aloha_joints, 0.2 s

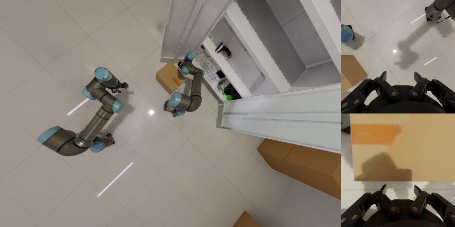R joints 50 -88 112 -115 -91 30, 447 -683 172, 0 0 -100, 94 35 0, 86. L joints 29 -74 61 -78 -90 -47, 405 7 398, 0 0 -100, 24 97 0, 88. Camera 100 -156 1301, -8 -17 -98, -38 -90 19
[0.499, -1.285, 1.072, -1.368, -1.578, -0.820, 1.00, 0.870, -1.529, 1.948, -2.001, -1.585, 0.525, 0.98]

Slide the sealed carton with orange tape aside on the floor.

[0.499, -1.285, 1.072, -1.368, -1.578, -0.820, 1.00, 0.882, -1.528, 1.973, -2.017, -1.578, 0.536, 1.00]
